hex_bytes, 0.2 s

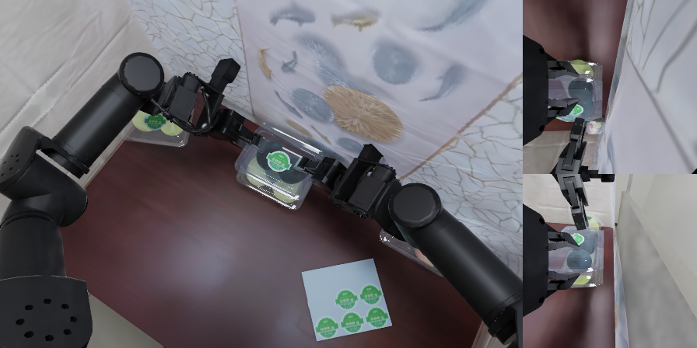R 104 828 302, -47 76 45, 68 64 -36, 46. L -18 828 367, 64 75 -14, 68 -65 -36, 44. Camera 980, 0 94 34, 100 0 0

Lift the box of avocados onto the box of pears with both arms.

8018037FD8008008009BA8017FB7FF800800800A1F
